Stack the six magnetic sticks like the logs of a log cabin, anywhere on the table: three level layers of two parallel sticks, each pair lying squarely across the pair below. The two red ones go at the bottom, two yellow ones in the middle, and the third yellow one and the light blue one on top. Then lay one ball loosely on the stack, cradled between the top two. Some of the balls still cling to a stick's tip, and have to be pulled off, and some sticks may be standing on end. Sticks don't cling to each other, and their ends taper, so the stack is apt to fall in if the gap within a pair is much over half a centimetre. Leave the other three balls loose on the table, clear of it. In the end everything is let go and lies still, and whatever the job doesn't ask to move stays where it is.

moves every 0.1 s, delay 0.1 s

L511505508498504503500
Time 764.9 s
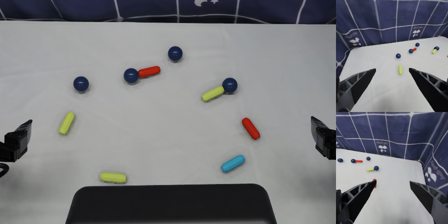C562 R574678342477557579596501528080e566666221 L428680339524560576596496472080e439667222

L523510517495509505500
L529511520495511505500
L528511521495511506500
L529513521494511506500
L528511521495511506500
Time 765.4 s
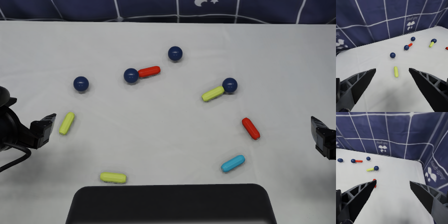C562 R574678342477557579596501528080e566666221 L439685347529568567591502459080e430668231

L528511520495511506500e489502538
L528512521495511506500e500504541
L529510521495511505500
L529510521495511505500
L529510522495511505500
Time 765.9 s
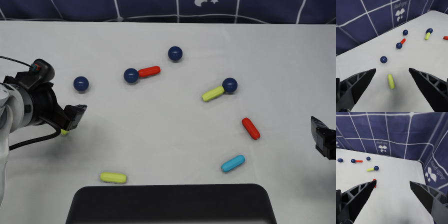C562 R574678342477557579596501528080e566666221 L452691357533578554581506442080e426668250

L527511521495510505500
L527511521495510506500
L528511521494511506500
L527510521495511506500
L525510522495511507500
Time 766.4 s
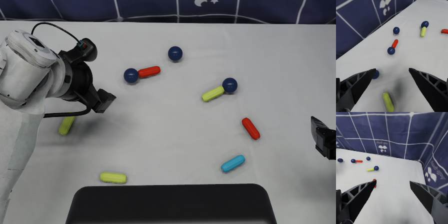C562 R574678342477557579596501528080e566666221 L466698369534586538567506426080e427665272

L527511521494511506500
L527510521495510506500
L527510521495510506500
L527511521495511506500
L524509520495510506500
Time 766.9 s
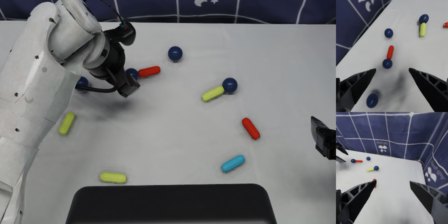C562 R574678342477557579596501528080e566666221 L478704378531592524553504415080e433658290

L515505512497506504500
L512504510498504503500
L511506510497505503500
L513505509497505503500
L509503508498504503500
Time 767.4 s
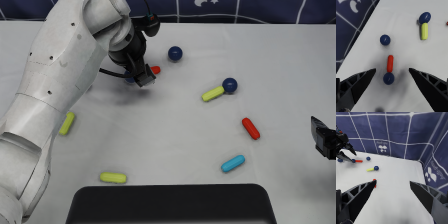C562 R574678342477557579596501528080e566666221 L486707385527595515543502410080e442650301

L508503507499503502500e507486512
L506502506499502502500e505488510
L502502505499502502500
L503502504
L504502503499501501500
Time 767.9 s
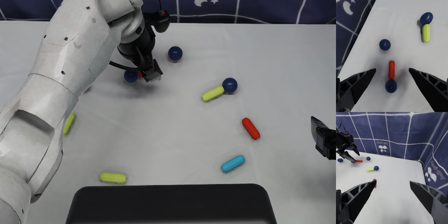C562 R574678342477557579596501528080e566666221 L489708388525596511538501408080e446645307

L504501503499502501500
L504501503
L502501503500501501500
L502501501
hold
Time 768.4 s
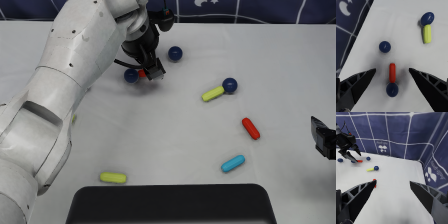C562 R574678342477557579596501528080e566666221 L491709389524596510537500407080e449642309

hold
hold
L500506500500500500460
L500511500500500500460
L500513499499500500468
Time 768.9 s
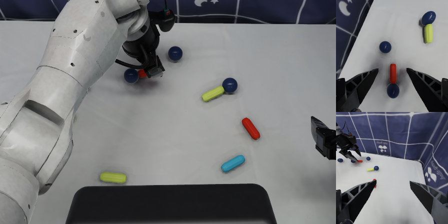C562 R574678342477557579596501528080e566666221 L491710389524597510536501407058e450642309

L500511499499500500487
L500508500
L500505500
L500505500
L501505500
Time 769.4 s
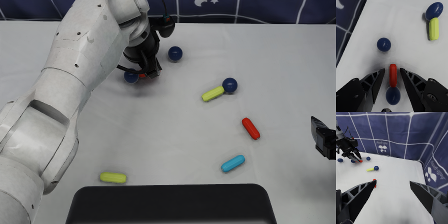C562 R574678342477557579596501528080e566666221 L490715389524597510536500407036e452642309

L501504499
L501503500
L500504500
L500502500
hold
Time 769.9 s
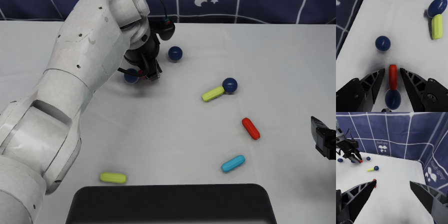C562 R574678342477557579596501528080e566666221 L490717389524597509536500407036e453642309

hold
hold
L501500500500499500463
L501500500500499500463
L500500500500500500477
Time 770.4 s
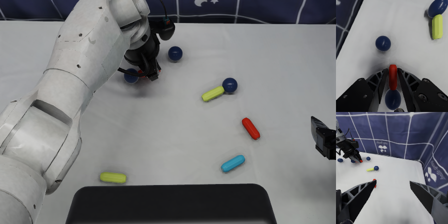C562 R574678342477557579596501528080e566666221 L491717389524597509536500407020e453642309

L500500500500500500483
L500500500500500500483
L500500500500500500483
L500489500
L500478500
L499472501
L499471501
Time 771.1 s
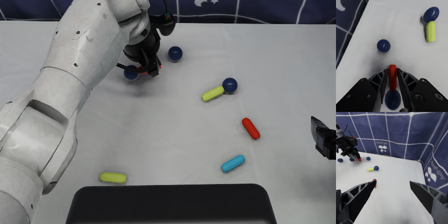C562 R574678342477557579596501528080e566666221 L491710388524597509537499407018e451642309

L499482502
L500493503
hold
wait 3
L499501499e499500500
L499502496498500499490e497500500
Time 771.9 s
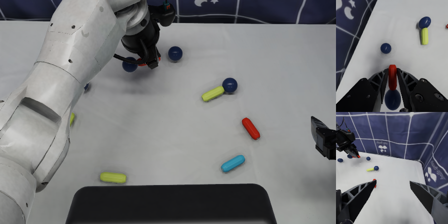C562 R574678342477557579596501528080e566666221 L491706389524597509536500407018e448641309

L498504493496499497490e493499500
L495506489494498496490e490499501
L492507487493497496490e487499500
L492507483491497495490e485498500
L491506481489497494490e483497501
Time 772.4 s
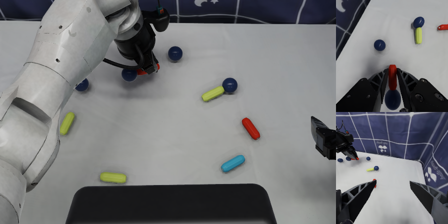C562 R574678342477557579596501528080e566666221 L490708383533595500538486409018e443640309

L488506480488495493490e482496500
L485505479487494493490e479497499
L484505478487494492490e478496499
L484502479487492492490e478495498
L481501481486491492490e478495497
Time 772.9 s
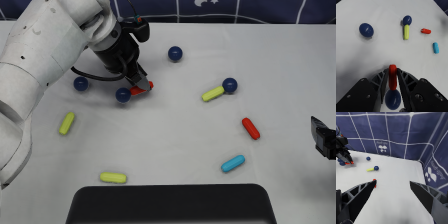C562 R574678342477557579596501528080e566666221 L487710372548587485542462418018e435639309

L482498483486491492490e480494498
L481496485487491492490e480494497
L481494487488490492490e479495495
L481493490489489492490e480495495
L482493492490490493490e482495495
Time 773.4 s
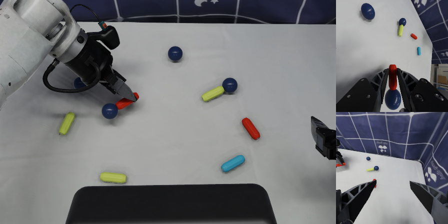C562 R574678342477557579596501528080e566666221 L479706364567570476546435439018e424636306

L483493494491491494490e485495496
L485493496492492495490e488496496
L487494498494493496490e490496497
L491495499496495496490e492497498
L493498499497497498490e496498499
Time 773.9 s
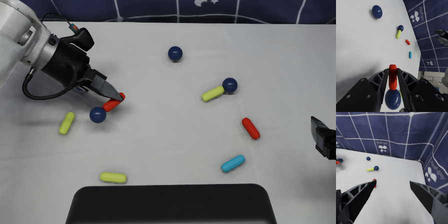C562 R574678342477557579596501528080e566666221 L473703362577560478546424453018e418634304

L497499500e498500499
hold
hold
hold
hold
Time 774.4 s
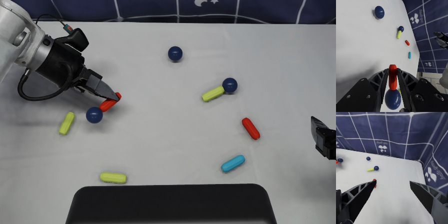C562 R574678342477557579596501528080e566665220 L472703362577559478546423455018e418634304

R485502501501495495500
R470505503502490489500
R476504501502492492500
R476504500502492492500
R470505502502490488500
R476503501501492491500
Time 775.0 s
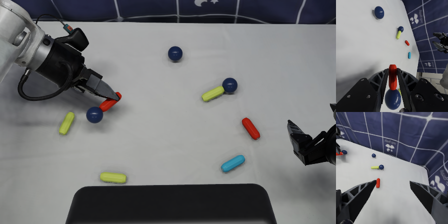C562 R561680343475558578589483542080e568664218 L472703362578559478545423455018e418634304

R477503501502491491500
R470504502503489488500
R476503501501492492500
R476503501502492492500
R470504503503489488500
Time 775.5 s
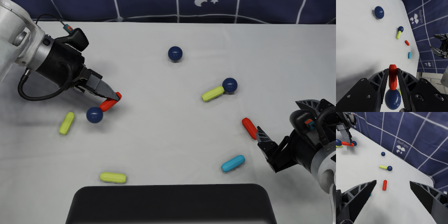C562 R550682343473559576580470552080e573662218 L472703362578559478545423455018e418634304

R476502502502491492500
R477501503502492491500
R470503504503490488500
R476501503502491492500e506503512
R478501504503491491500e505504514
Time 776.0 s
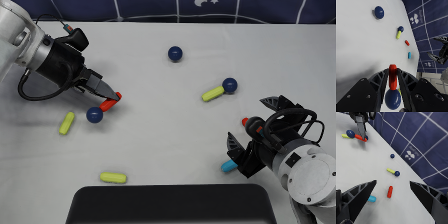C562 R536684343471561574564455563080e579662223 L472703362578559478545423455018e418634304

R470504504503490489500
R477502503502492492500
R478501504503492491500
R471504504503490488500
R477502504502492492500
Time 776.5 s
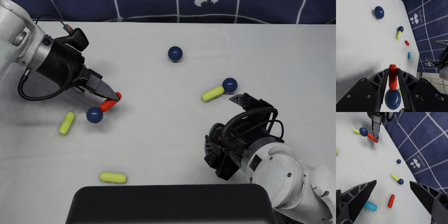C562 R523686343469562572545443569080e581664232 L472703362578559478545423455018e418634304

R479500506503492492500e496507520
R471504505503490488500e493509525
R475502504502492492500
R477499506503492492500
R470503505503490489500
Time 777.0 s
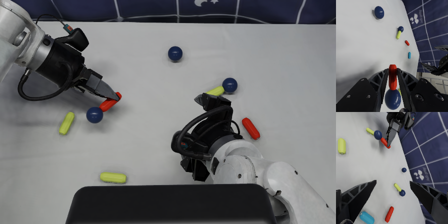C562 R509688344469565569522434572080e580667244 L472703362578559478545423455018e418634304

R477501505502493492500e487507517
R477499507503493492500e483508516
R468503504503490490500
R475501504502492493500
R476499507503492492500
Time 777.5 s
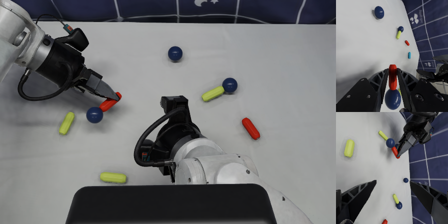C562 R496690345469567567500429570080e574670255 L472703362578559478545423455018e418634304

R469503505503489489500e481504524
R475500505503492492500e483504516
R474499505503493493500
R468503504503489489500
R475501504502492492500
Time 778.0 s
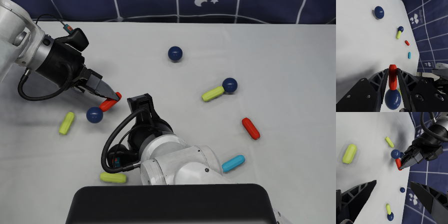C562 R484692345470569566478428566080e567671263 L472703362578559478545423455018e418634304

R478499506502493493500
R476501504502492492500
R474501504503492492500
R484499503502496496500
R488499502501496496500
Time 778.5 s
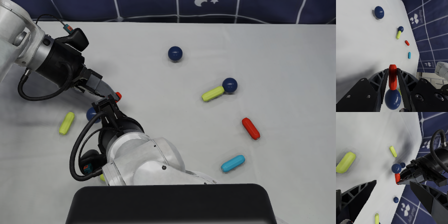C562 R473694346471571565460430559080e559670272 L472703362578559478545423455018e418634304

R488500502501496495500
R487500503502496496500
R489500502501497497500
R492500502501497497500
R492499502501498498500
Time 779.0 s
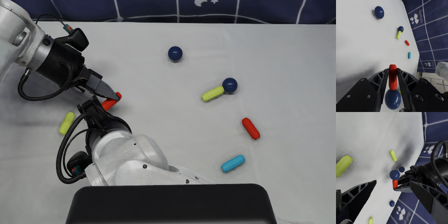C562 R468694346472571564452432555080e555669275 L472703362578559478545423455018e418634304

R494500501501498498500
R494500500
R495500501500498498500
R494500501500498498500
R496500501
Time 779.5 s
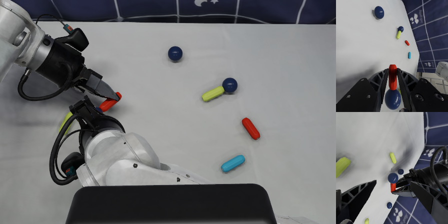C562 R465695347472572564448433553080e553669277 L472703362578559478545423455018e418634304

R498500500
hold
hold
hold
R498506506500500500472
R497511512500500500472
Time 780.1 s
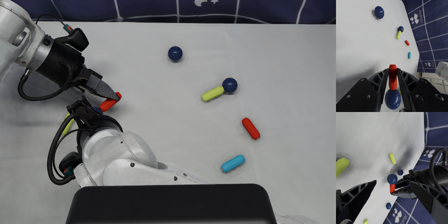C562 R464695347472572564447433552069e552669278 L472703362578559478545423455018e418634304

R498512513500500500484
R498509510
R498508508
R498506507
R499504505
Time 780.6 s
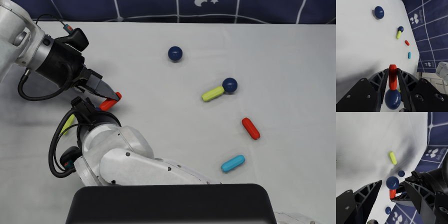C562 R463700352472572564447433552053e551668278 L472703362578559478545423455018e418634304

R499503504
R499503504
R499503504
R499503504
R499503504
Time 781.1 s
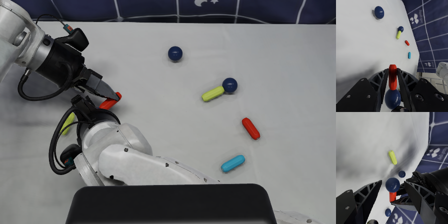C562 R462702354472572564447433552053e550668279 L472703362578559478545423455018e418634304

R499502502
hold
hold
hold
R500500501500500500460
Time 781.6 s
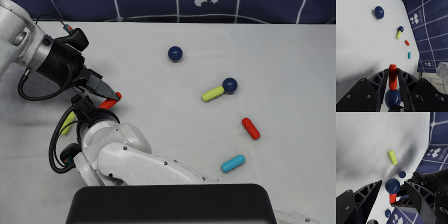C562 R462702354472572564447433552053e550668279 L472703362578559478545423455018e418634304

R500500500500500500460
R500499500500500500461
R500499500500500500467
R500499500500500500467
R500499500500500500467
